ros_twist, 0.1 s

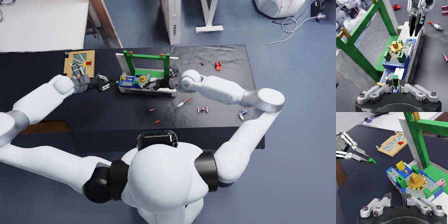R 501 71 165, 28 78 -55, 72 -55 -42, 23. L 528 232 180, 36 -65 -67, -93 -18 -32, 11. Camera -28 -21 1167, 34 -2 -94, -9 -100 -1

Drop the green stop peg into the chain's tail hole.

right_twist: {linear: {x: 0.000, y: 0.000, z: 0.000}, angular: {x: 0.00, y: 0.00, z: 0.00}}
right_gripper: {position: 0.023}
left_twist: {linear: {x: 0.056, y: -0.028, z: -0.011}, angular: {x: -0.60, y: 0.40, z: 0.20}}
left_gripper: {position: 0.000}
